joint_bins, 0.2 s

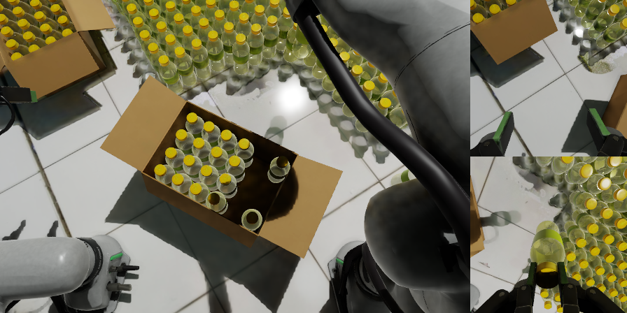R joints -90 -16 101 -97 15 102 -54, 561 -195 377, 3 -2 -100, 90 -43 3, 30. L joints 6 -62 7 -161 1 125 10, 343 445 370, 44 -2 -90, 3 -100 4, 90. Camera 57 -47 925, 28 3 -96, 2 -100 -3

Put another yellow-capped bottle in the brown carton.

191 123 68 116 132 127 129 0 128 128 128 128 128 128 128 253
